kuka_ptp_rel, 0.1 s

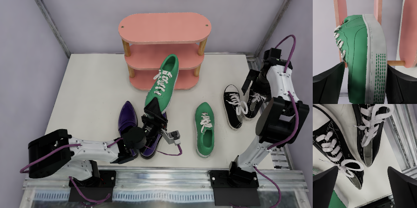R joints -18 103 88 -60 9 11, 349 -432 141, 24 -23 -94, -51 -86 8, 87. L joints -70 77 26 53 -39 94, 244 25 244, 85 -53 1, 2 0 -100, 62. Camera -165 7 947, 51 2 -86, 1 -100 -2

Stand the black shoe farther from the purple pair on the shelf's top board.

R: PTP_REL {A1 -0.07, A2 0.02, A3 0.13, A4 0.09, A5 0.06, A6 -0.09}
R: GRIP(88.8)
L: PTP_REL {A1 0.50, A2 0.25, A3 0.19, A4 -0.01, A5 0.43, A6 -0.02}
L: GRIP(21.0)
